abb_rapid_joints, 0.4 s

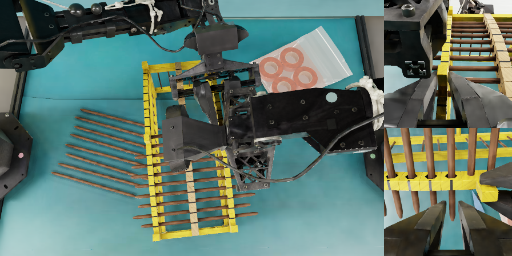R joints 5 8 5 -6 78 -2, -8 -74 176, 10 -1 -99, 99 11 10, 11. L joints 25 40 -20 -68 98 115, 21 -43 190, -94 -15 -31, -15 99 -2, 9. Camera -135 6 694, 29 1 -96, 0 -100 -1
T_ROB_R: MoveAbsJ [5.0,8.4,5.1,-5.5,77.6,-1.5], vmax, fine, tool0;
T_ROB_R: g_MoveTo 10.7;
T_ROB_L: MoveAbsJ [24.5,39.6,-20.2,-67.8,98.0,114.9], vmax, fine, tool0;
T_ROB_L: g_MoveTo 8.8;

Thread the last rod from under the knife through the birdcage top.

T_ROB_R: MoveAbsJ [12.7,11.4,-9.0,-13.8,89.5,13.8], vmax, fine, tool0;
T_ROB_R: g_MoveTo 22.0;
T_ROB_L: MoveAbsJ [24.6,39.3,-19.8,-68.0,97.7,115.0], vmax, fine, tool0;
T_ROB_L: g_MoveTo 21.4;
